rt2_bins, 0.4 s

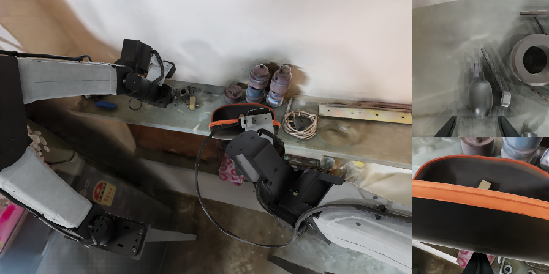R 277 -4 88, 74 28 -61, 36 -93 1, 0. L 412 277 21, 46 -9 -88, -21 -98 0, 25. Camera 54 -3 554, 41 20 -89, 23 -97 -11

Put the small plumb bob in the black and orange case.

0 128 128 128 128 128 128 255 135 127 128 128 128 128 190
